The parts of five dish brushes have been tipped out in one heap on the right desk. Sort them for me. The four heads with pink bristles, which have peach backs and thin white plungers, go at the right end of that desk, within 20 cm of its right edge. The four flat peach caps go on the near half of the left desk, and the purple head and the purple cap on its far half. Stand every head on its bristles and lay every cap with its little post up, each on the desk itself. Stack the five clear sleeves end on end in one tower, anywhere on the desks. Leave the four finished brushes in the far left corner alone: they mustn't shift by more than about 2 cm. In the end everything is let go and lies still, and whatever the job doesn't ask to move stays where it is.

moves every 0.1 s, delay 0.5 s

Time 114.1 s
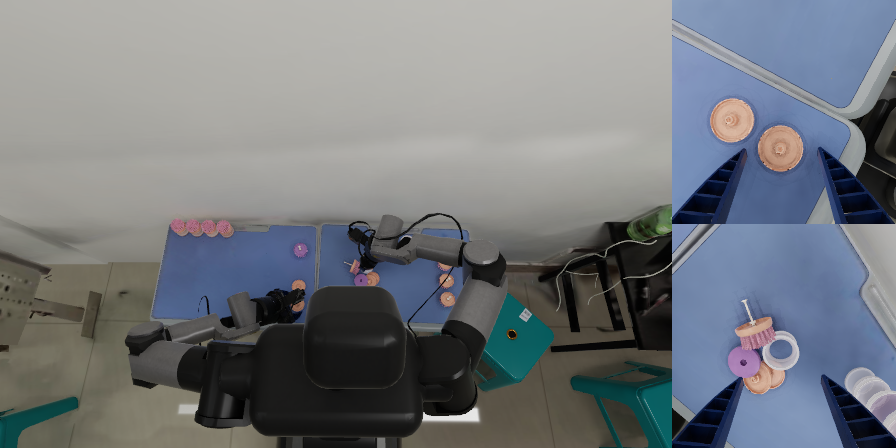C570 R537816330490599509566500575072e594715298 L470832294544587524548500412066e394732250

R500507499
R500508499
R500508499
R501505499
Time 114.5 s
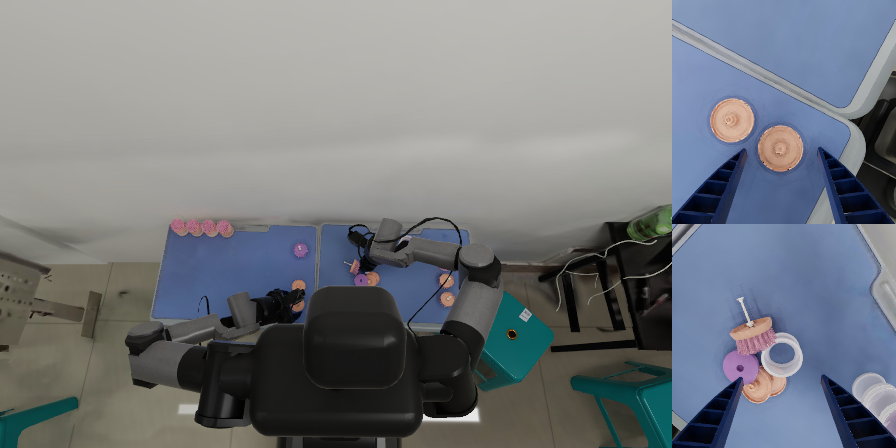C570 R537822330490599508566500575072e593719297 L470832294544587524548500412066e394732250

R501502499
hold
hold
hold
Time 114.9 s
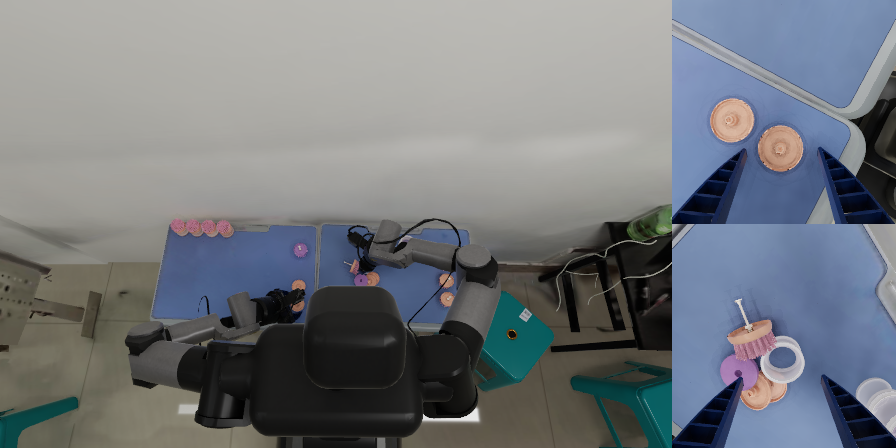C570 R537824330490599509566500575072e592721297 L470832294544587524548500412066e394732250

R499511501
R498522503
R498523501
R499519500
R499513500
R500510500
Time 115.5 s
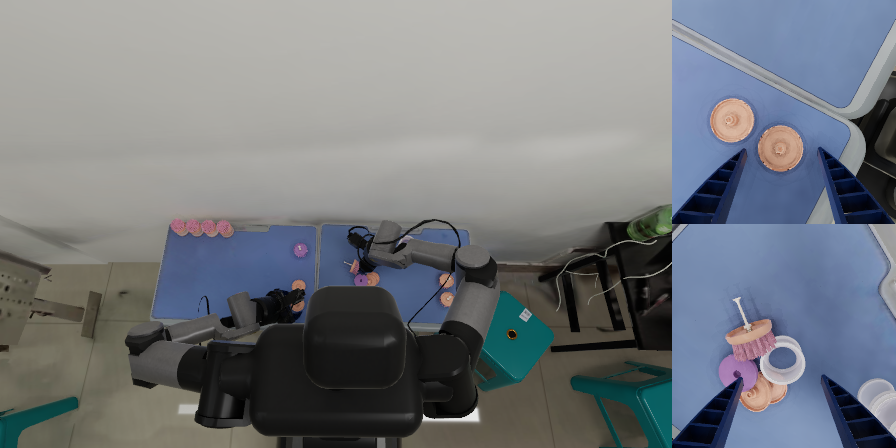C570 R537826330490599509566500575072e591722296 L470832294544587524548500412066e394732250

R500505501501500500460
R500502500500500500460
R500501499500500500460
R500500500500501500460
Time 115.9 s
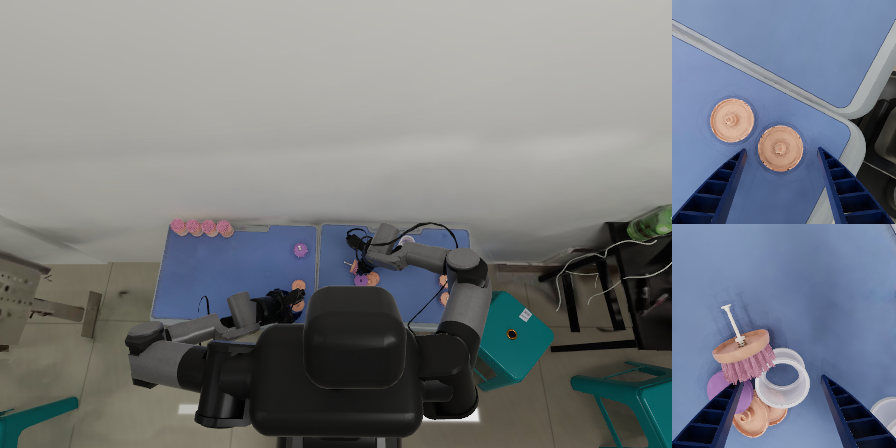C570 R536834331490599508566500575072e588726296 L470832294544587524548500412066e394732250

R500500499500501500460
R500500499500500500460
R501495497
R502491496
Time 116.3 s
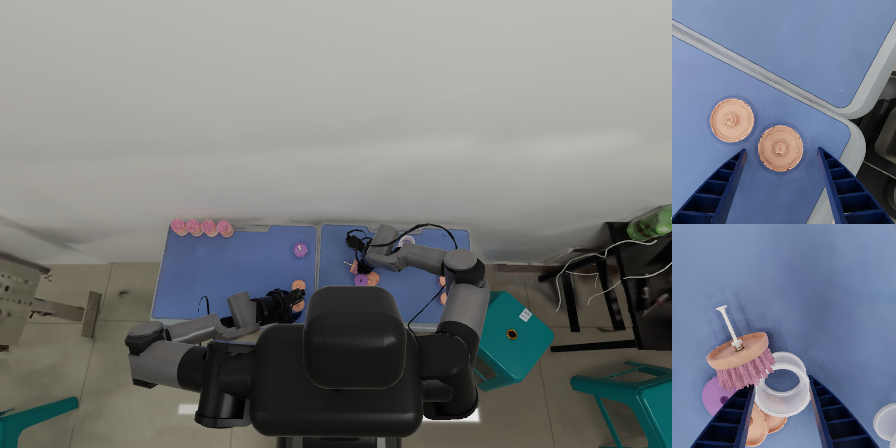C570 R536836331490599509566500576046e587727295 L470832294544587524548500412066e394732250

R503485498
R502481500
R501471501
R501463500
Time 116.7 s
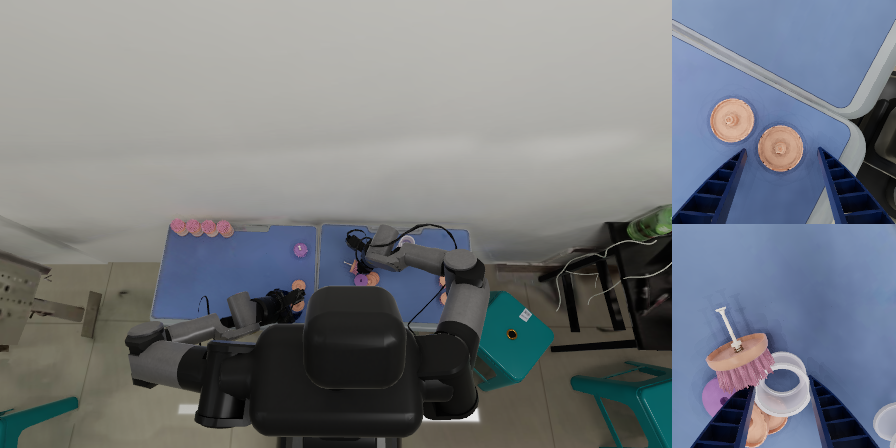C570 R536835331490599509566500575046e587727296 L470832294544587524548500412066e394732250

R500475502
R500491502e503500498
Re501504497
hold
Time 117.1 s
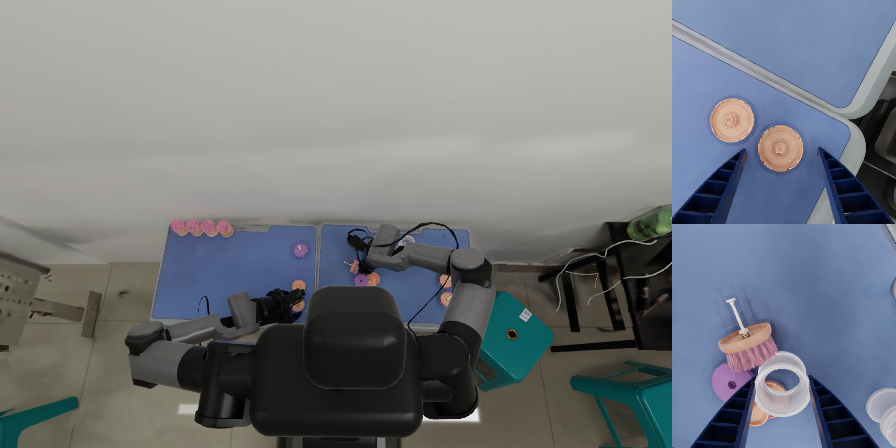C570 R537829329490599509566500575046e590724296 L470832294544587524548500412066e394732250

hold
hold
R504484501
R509469503
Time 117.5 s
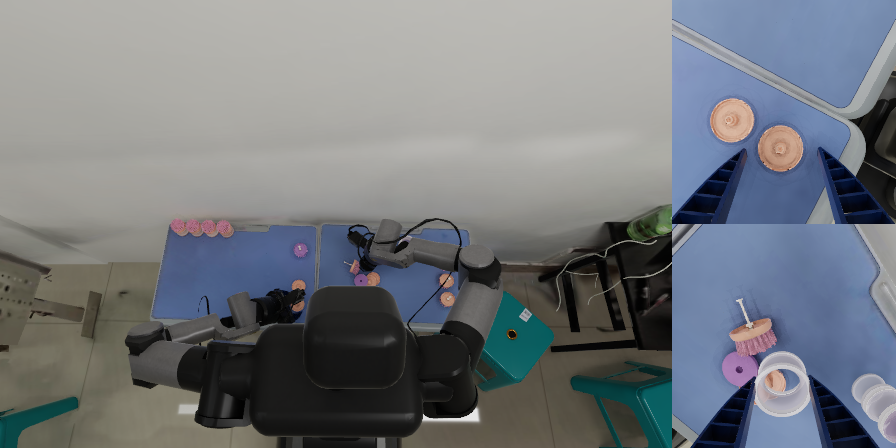C570 R537821330490599509566500575046e594720296 L470832294544587524548500412066e394732250

R520458512
R530457516
R534468518
R532479517
R532484515
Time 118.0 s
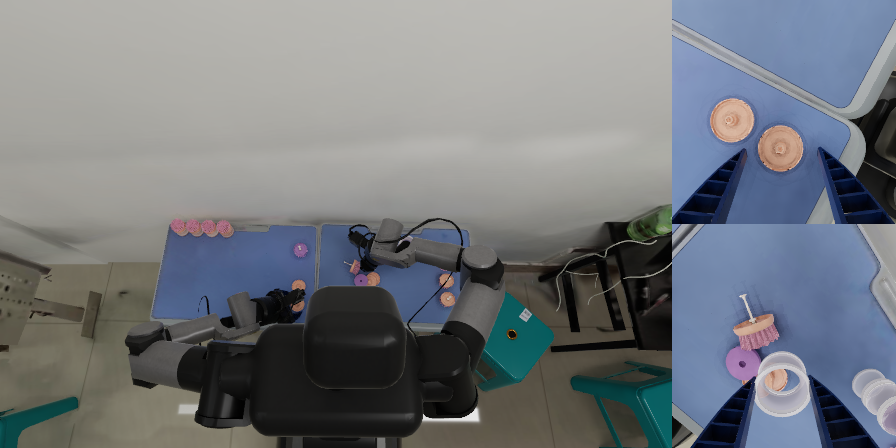C570 R538818329490599508566500575046e596718296 L470832294544587524548500412066e394732250

R521490511
R522492511
R526492511
R530492515
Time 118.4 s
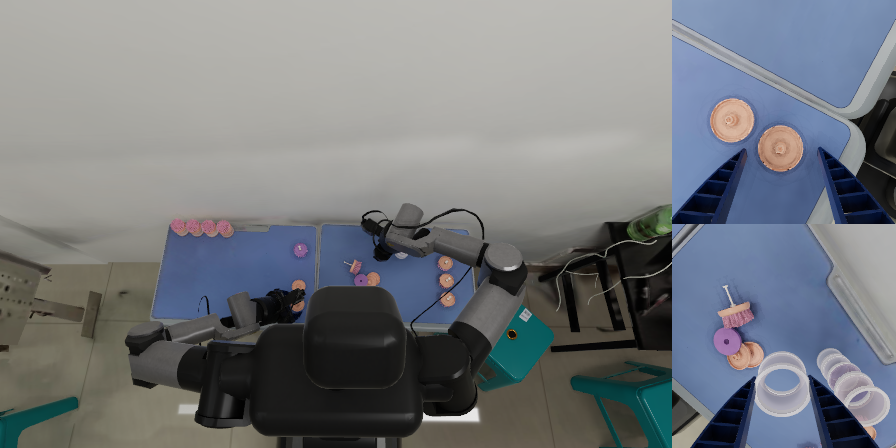C570 R549804335490599509565500576046e603708294 L470832294544587524548500412066e394732250

R523494511
R518500509
R514504507e501506497
R511506505
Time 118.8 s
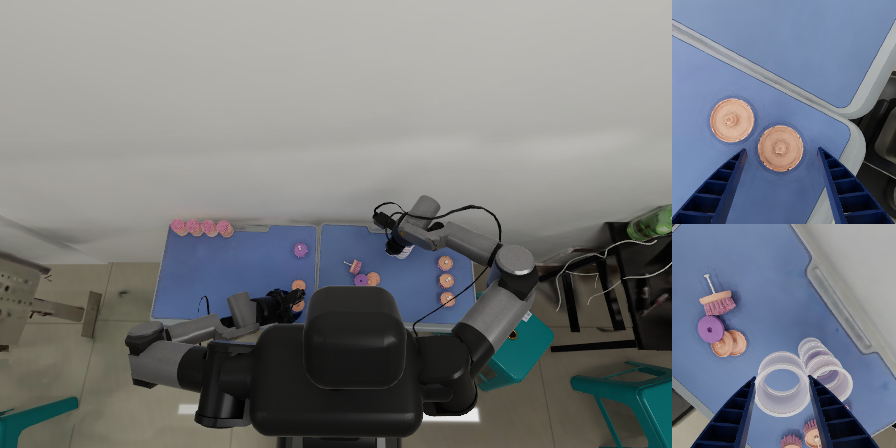C570 R559799339490599508565500576046e607705292 L470832294544587524548500412066e394732250

R508505503
R507504503
R504502503
R502504502
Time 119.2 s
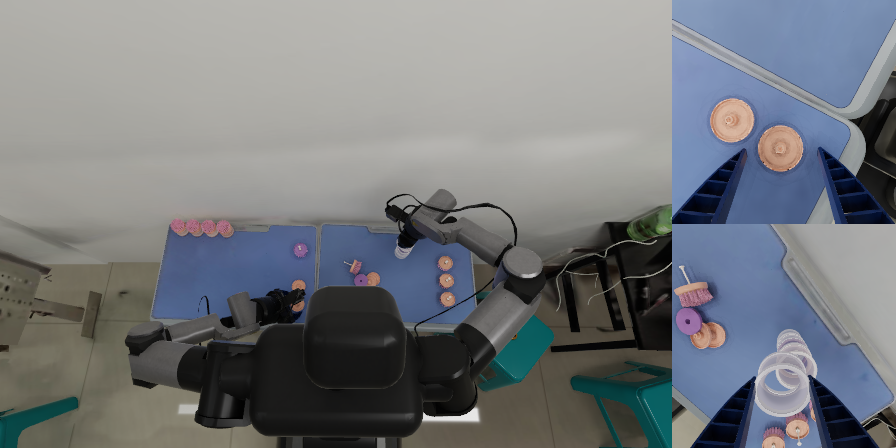C570 R567798344490599509565500576046e610703290 L470832294544587524548500412066e394732250

R500506501
R500507500
R500506500
R500503500500500500521
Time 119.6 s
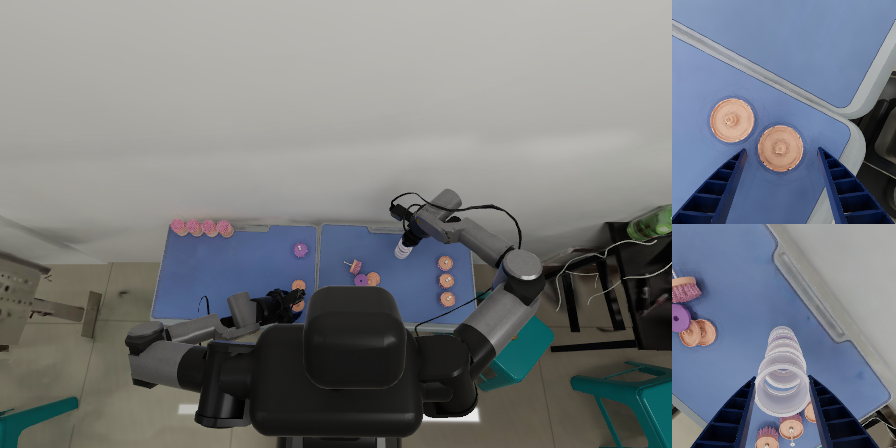C570 R571800345490599509566500576046e610705289 L470832294544587524548500412066e394732250

R500501500500500500521
R500501500500500500518
R500501501
R500500501
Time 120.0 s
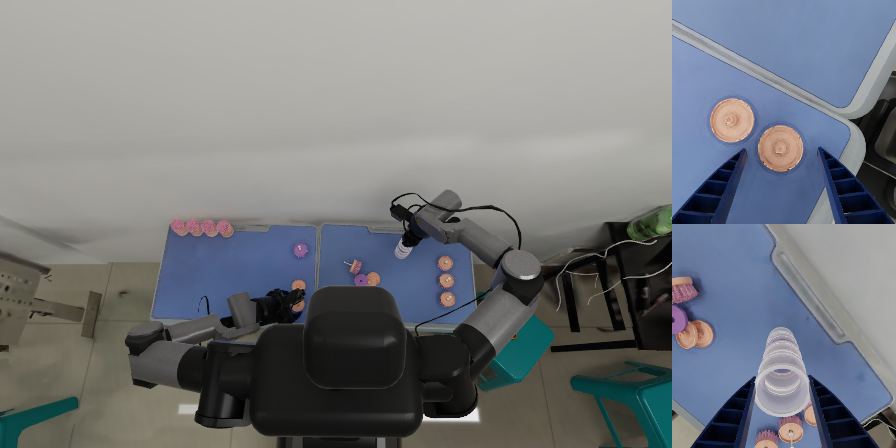C570 R571802345490599509566500575046e610706289 L470832294544587524548500412066e394732250

R500500500
hold
hold
hold
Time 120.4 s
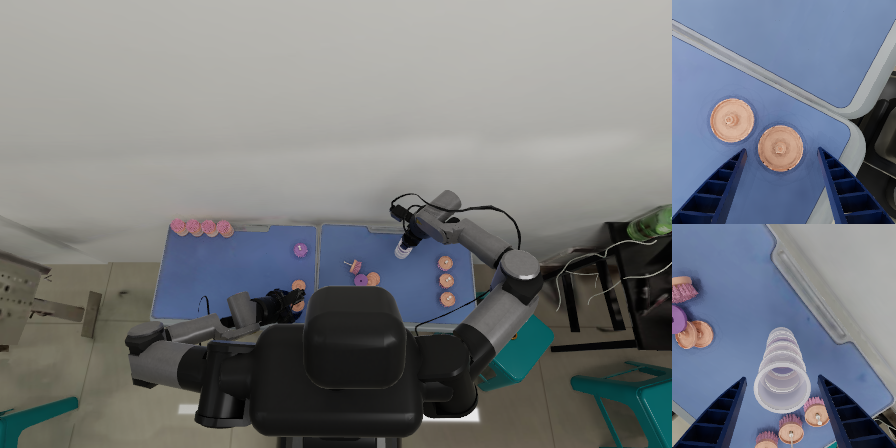C570 R571802345490599509566500575066e610706289 L470832294544587524548500412066e394732250

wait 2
R500485499500500500506
R498470498500500500506
R486472493501498499500
R475482486501495498500
R477491485500494499500
R478495485501491498500
R475498481501487495500
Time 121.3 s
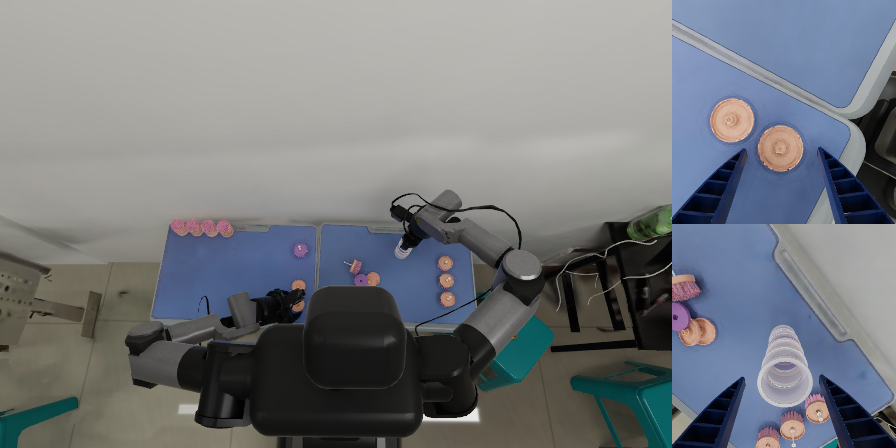C570 R571799344490599508566500575070e610705289 L470832294544587524548500412066e394732250

R474499483500488496500
R474499483500490497500
R473499481501489497500
R469500479501488497500
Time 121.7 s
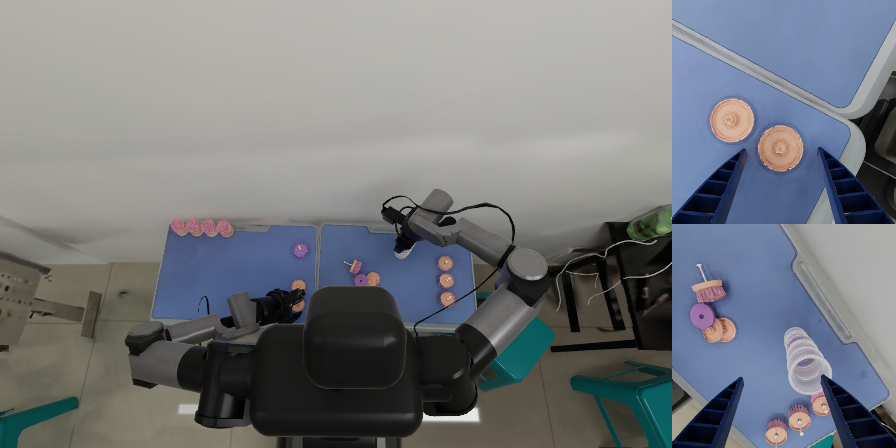C570 R563792339492599509561498579071e610701290 L470832294544587524548500412066e394732250

R469501479501488496500e481495516
R469502479500487496500e477494518
R472501482501488496500
R474509483501489496500
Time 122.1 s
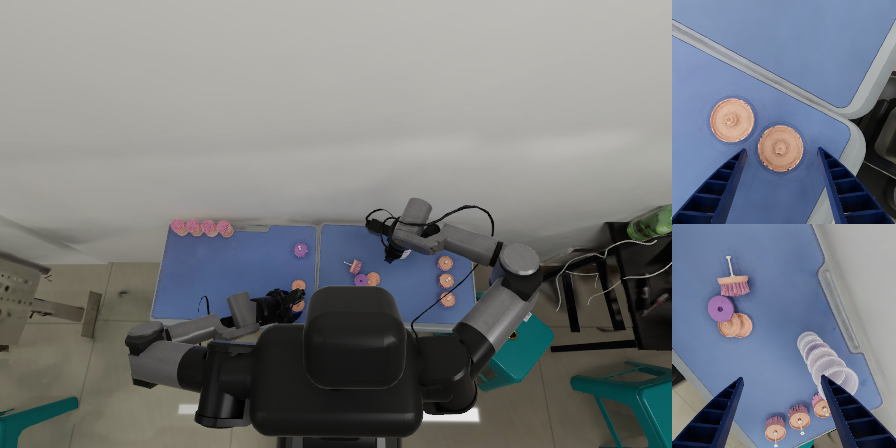C570 R553792332496599510548494588071e607701293 L470832294544587524548500412066e394732250

R474517482501487497500
R482514486500490497500e477498512
R489521489499496498500e481499510
R492529496
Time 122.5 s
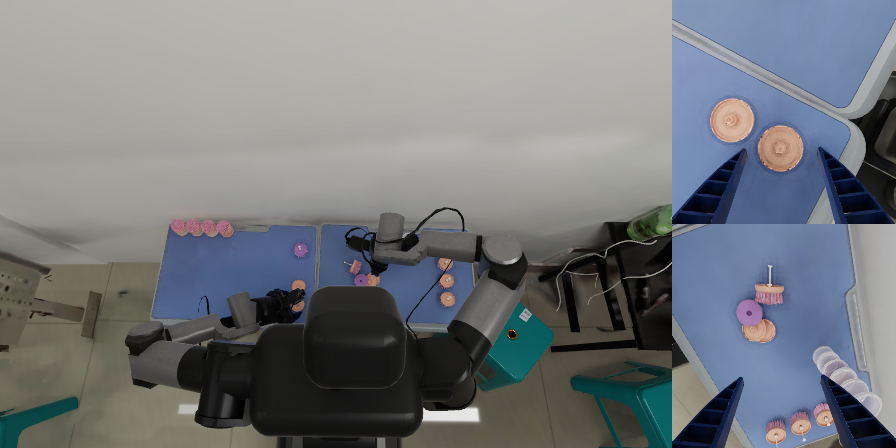C570 R542793323499599510532490594071e599701299 L470832294544587524548500412066e394732250

R493534493
R496535494
R499536497
R501533498
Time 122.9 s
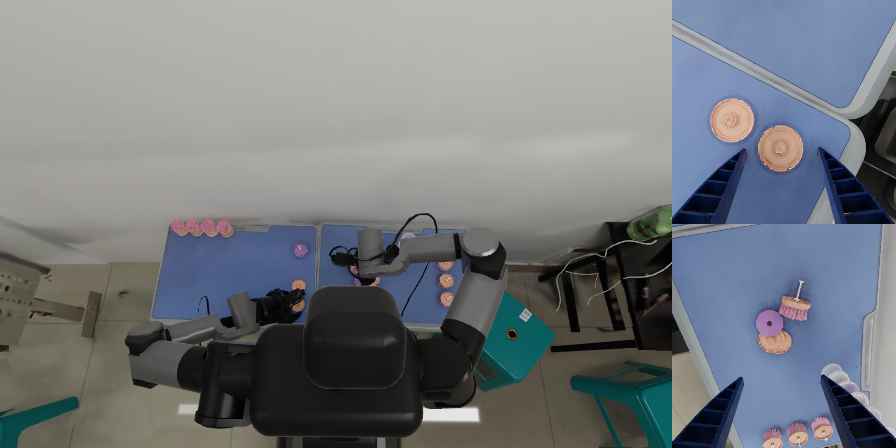C570 R533798317502599512519488598071e590704303 L470832294544587524548500412066e394732250

R501522498
R500517499
R500517500
R500517499
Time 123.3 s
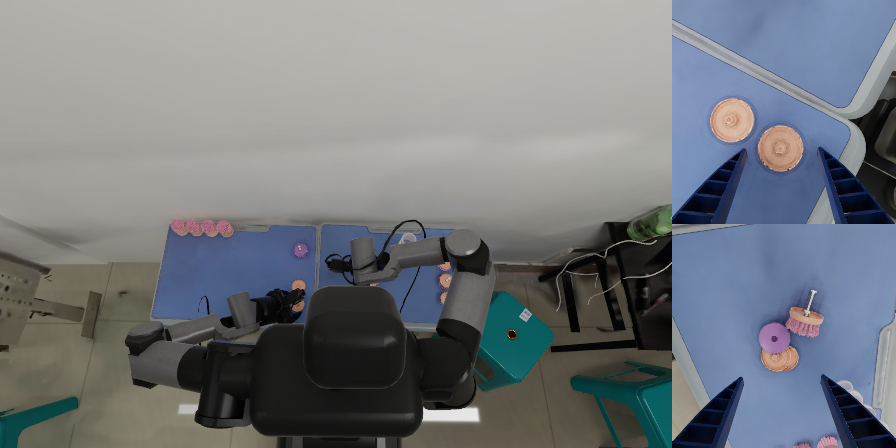C570 R530812316502599512518488598071e585710304 L470832294544587524548500412066e394732250

R501514499
R500512500
R500510500
R500508500
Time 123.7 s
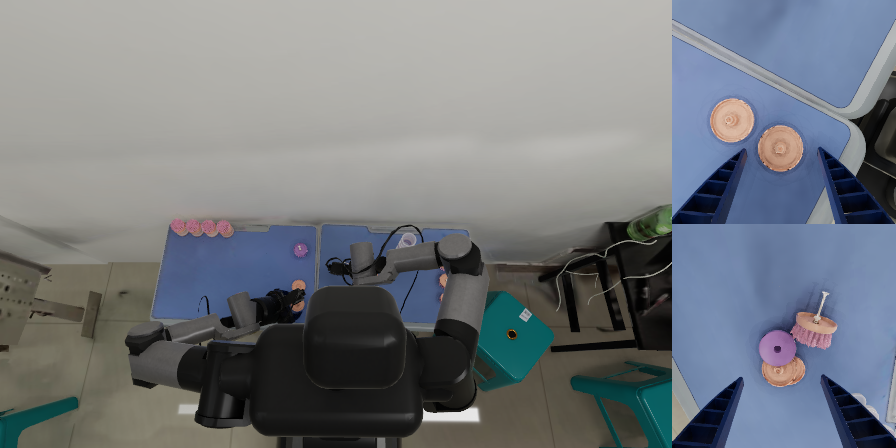C570 R530821315502599512518488598071e583716302 L470832294544587524548500412066e394732250

R500507500
R500507500
R500507499
R500505499
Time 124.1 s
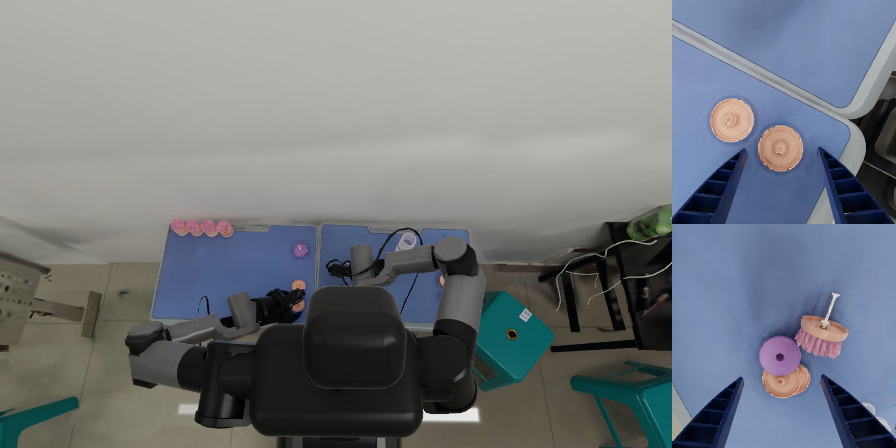C570 R531826315502599512518488598071e581719302 L470832294544587524548500412066e394732250

R500502500
hold
hold
hold
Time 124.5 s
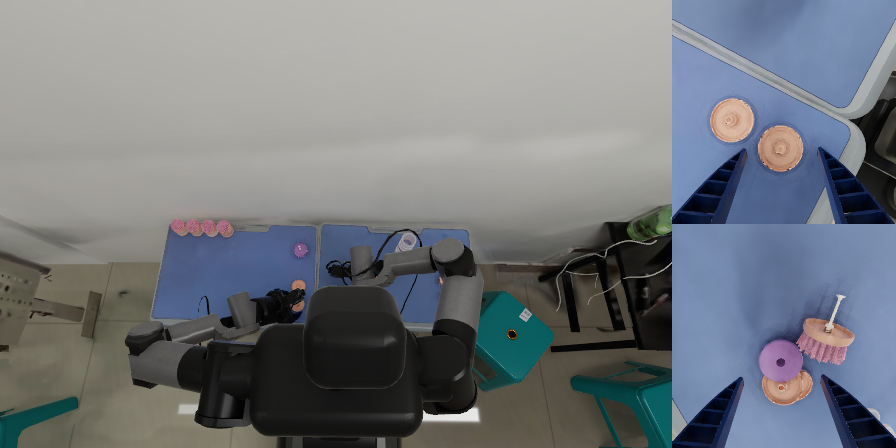C570 R531829315502599512518488598071e581721301 L470832294544587524548500412066e394732250

R500511501501500501500
R500522502501500502500
R502524500
R502519501
R501513501
R501510500
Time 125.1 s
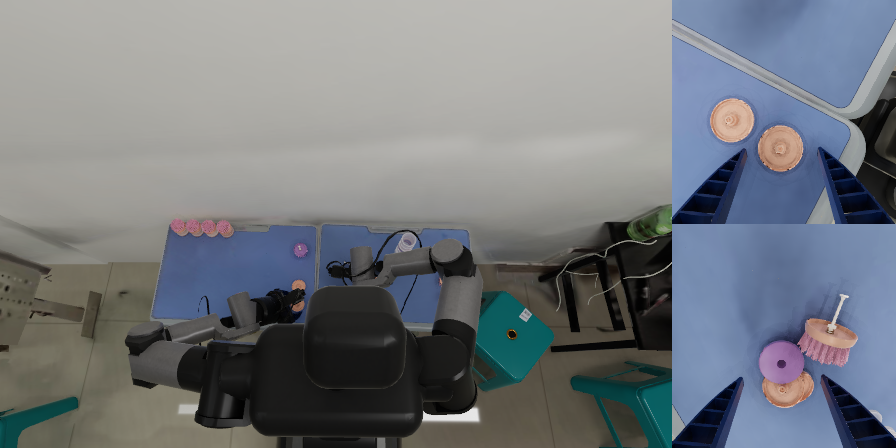C570 R530830316502599512518488598071e580722301 L470832294544587524548500412066e394732250

R500505500500500500460
R500502500500500500460
R500501500500500500460
R500501500500500500460
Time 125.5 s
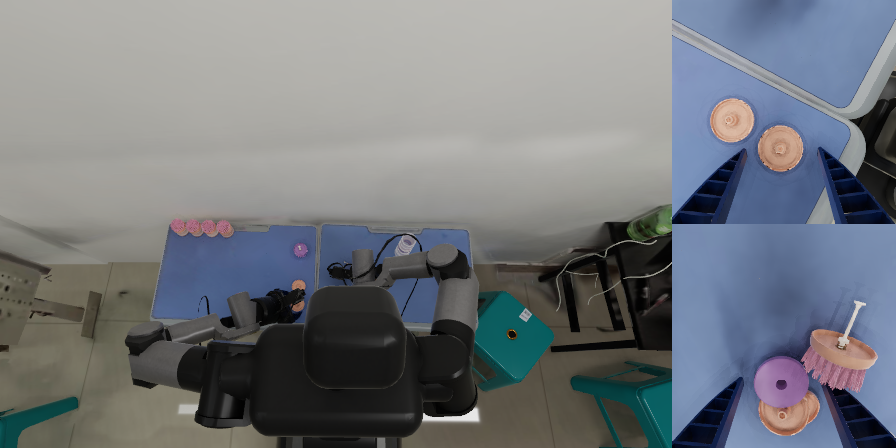C570 R531838316501599512518488598071e579726299 L470832294544587524548500412066e394732250

R500500500500500500460
R500500500500500500460
R500496500
R500491500
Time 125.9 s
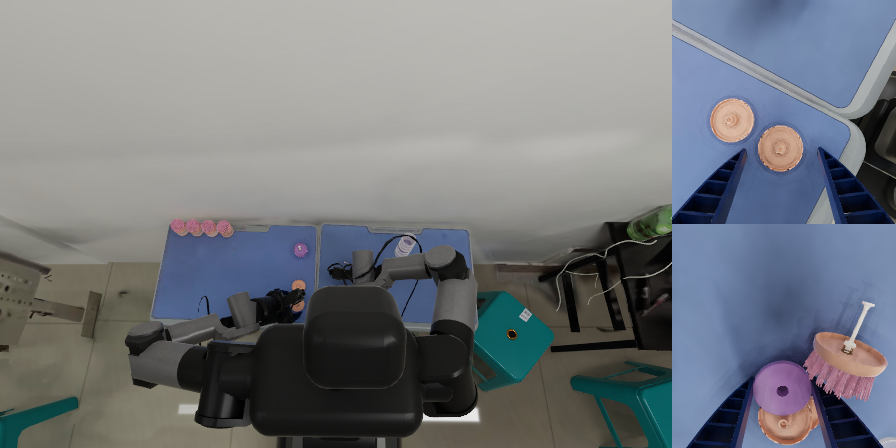C570 R531840316501599512518488598051e578727298 L470832294544587524548500412066e394732250

R500484501
R500480502e510493501
R500470502e513488502
R500463500
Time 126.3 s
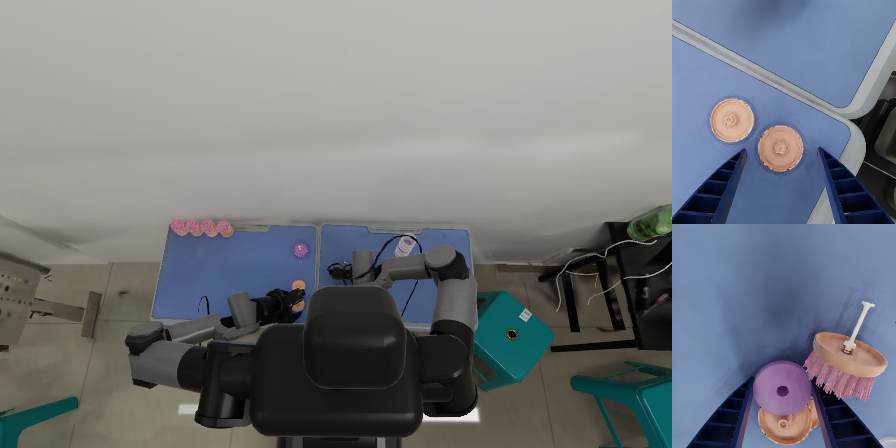C570 R531840316501599512518488598051e579727298 L470832294544587524548500412066e394732250

R499475502
R499492503
hold
hold
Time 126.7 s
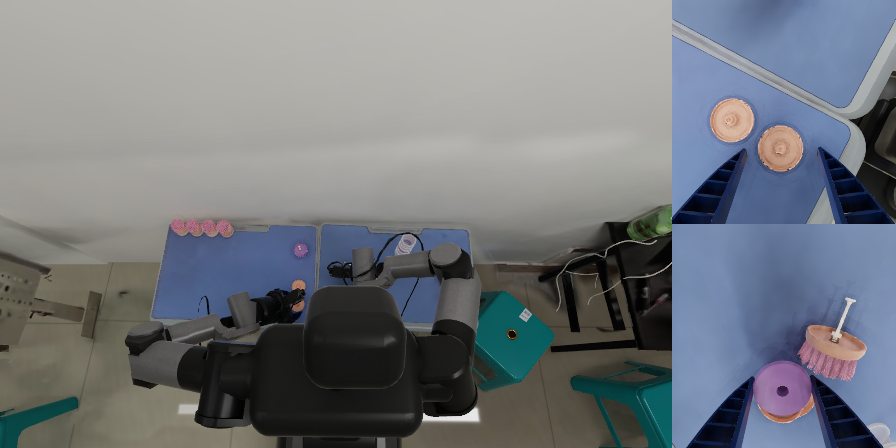C570 R531833316501599512518488598051e581724299 L470832294544587524548500412066e394732250

R498495501502500506490 L505495503497498495500
R495490502504500512490 L509490506493496490500
R495487501505501516490 L510488510491495487500
R493487501506502518490 L511487511490495486500
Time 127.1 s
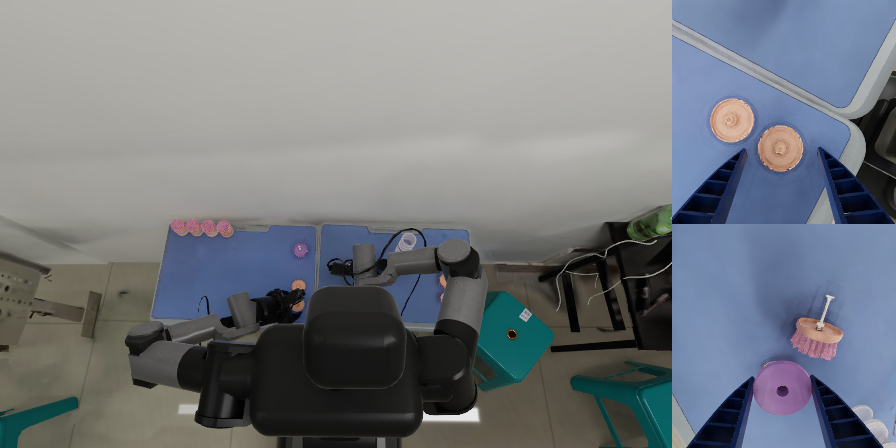C570 R530826316500599512518488598051e585720300 L470832294544587524548500412066e394731251

R494487500506502518490 L511488509490495488500
R498492498503501510490 L505493508494497493500
R498492499503501510490 L502496506496498496500
R495493501503500508490 L503494506495497494500e499505493
R499493499503501510490 L509490508493496489500e497520474
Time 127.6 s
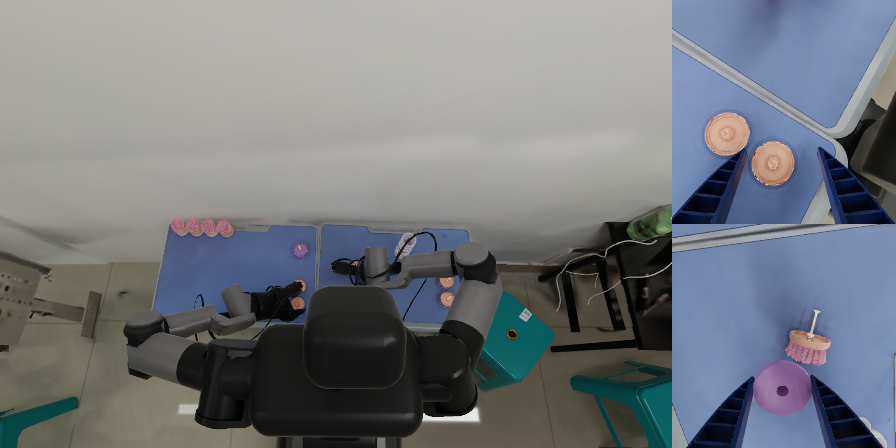C570 R528822318482597519521485597051e594718296 L475828295557581518552482417066e393727258

R492487502505501516490 L514485509489492484500e499527470
R496487501505502517490 L515483512487491483500
R495487501506502518490 L513485512488492485500
R495487500506502518490 L514485512489493485500
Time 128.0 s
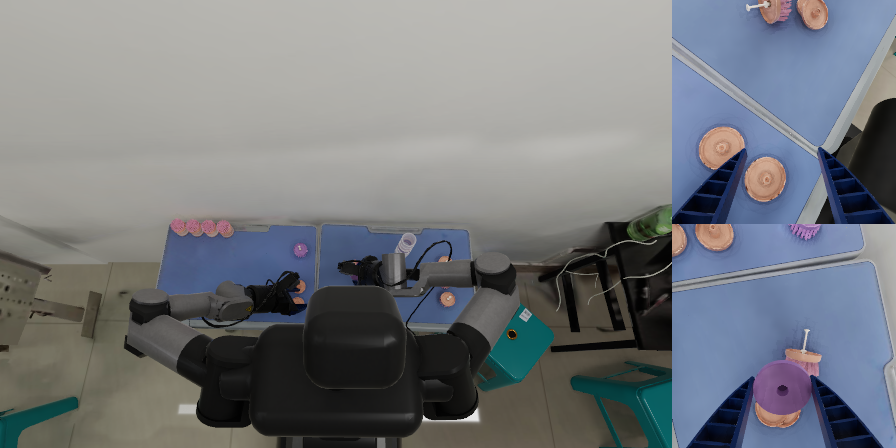C570 R526818318465591524525484596051e604718289 L477824298565575513553469421066e395722267

R497488501505502518490 L514486510489493485500
R496488502505502518490 L513486511490493485500
R497488503506502517490 L513486510489493485500
R496488502505502518490 L513486510489493485500
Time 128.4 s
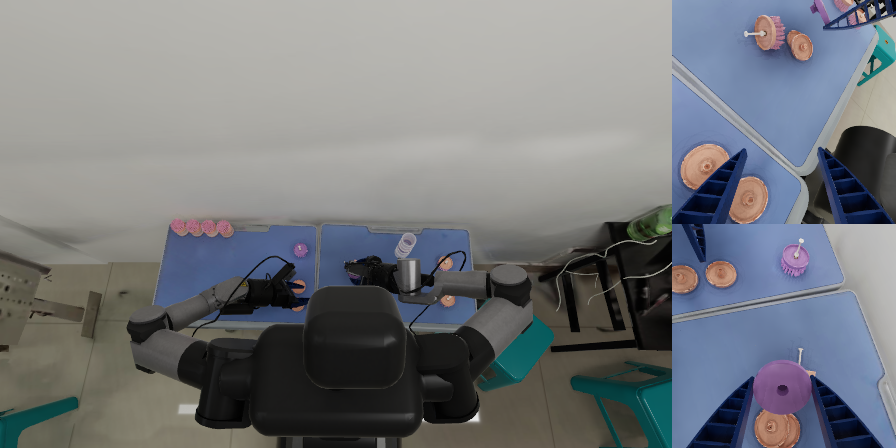C570 R522812319446578531529483594051e612718281 L482819301578562509550447432066e396730259

R495488502505502518490 L514486510489494485500
R496489503506502517490 L513486510489494485500
R495488503506502518490 L513486511489493485500
R495488504506502518490e489515498 L513485511489493486500
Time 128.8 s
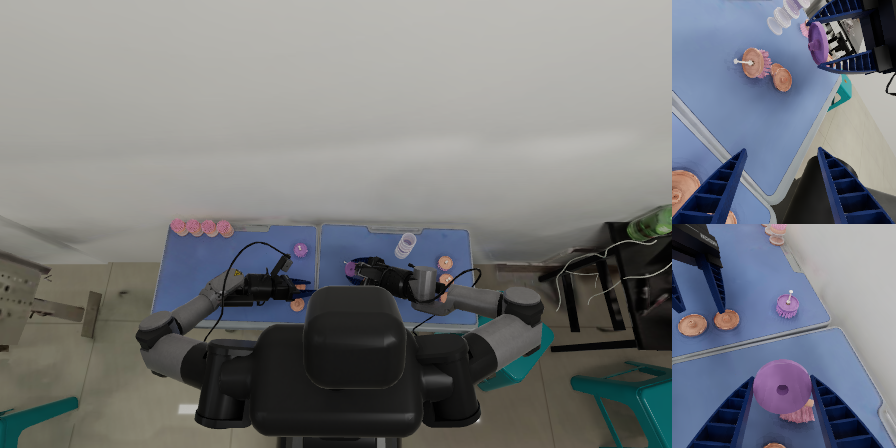C570 R519806320427558537534483592051e618724268 L488813305589545509542427446066e400738257

R495488504506502518490e488514505 L514486510489494486500
R494488502506501517490 L513486510489494485500e520517497
R493488502506501517490 L513485510489494485500e521517496
R496495502503501510490 L512487510490494486500
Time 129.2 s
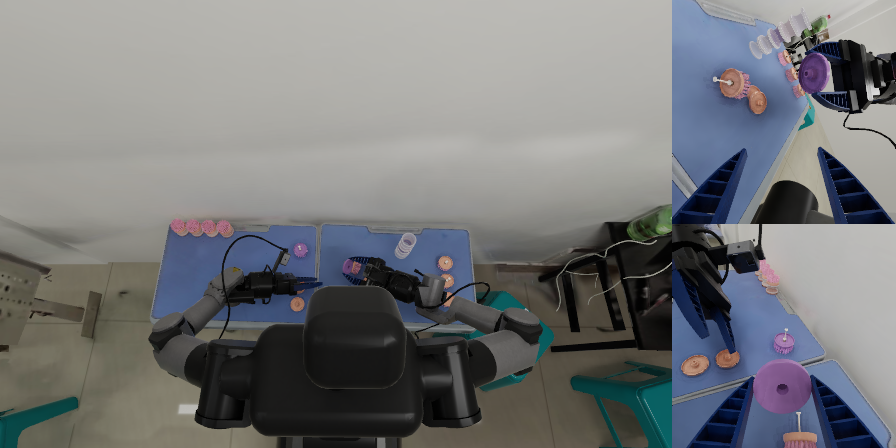C570 R516799321415533542539486591051e617732258 L493807309596525512528412462066e406744257

L510489509492494488500
L508491507493496491500
L505495503496498495500
L504496503497498496500
